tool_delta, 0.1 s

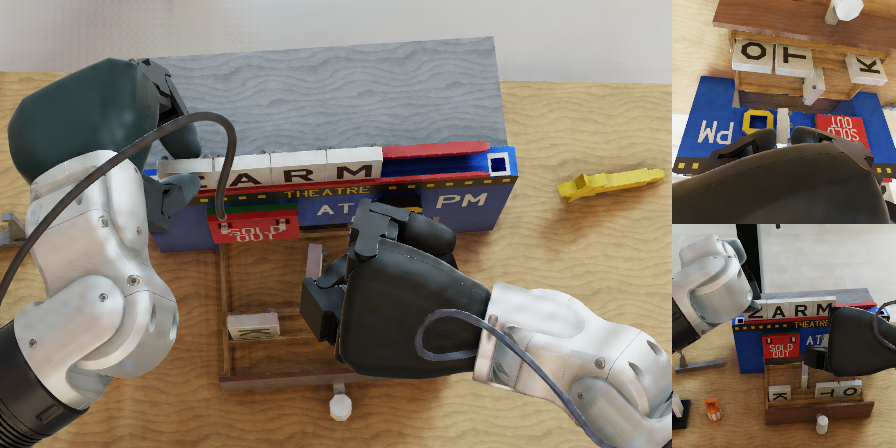R 26 701 201, -16 77 61, -97 -1 -24, 12, tips -25 70 123, -24 89 121, -58 39 54. L -97 646 243, 42 91 3, -7 0 100, 9, tips 12 74 122, 10 84 121, 46 35 50. Camera 880, 0 95 31, 100 0 0

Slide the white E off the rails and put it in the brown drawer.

R516497526499501503488t500500500i500500500 L500500500500500500491t500500500i500500500
